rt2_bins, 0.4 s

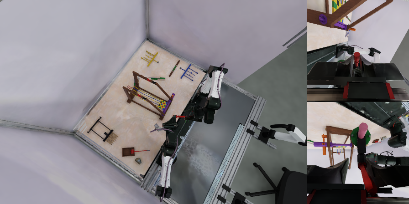R 29 -19 214, 43 40 -81, -52 85 14, 55. L 101 48 216, 53 -83 -20, 21 -10 97, 20. Camera 128 300 1298, 15 -24 -96, -84 -54 1

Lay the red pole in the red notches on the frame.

0 128 128 128 127 128 128 95 127 128 128 129 127 127 255
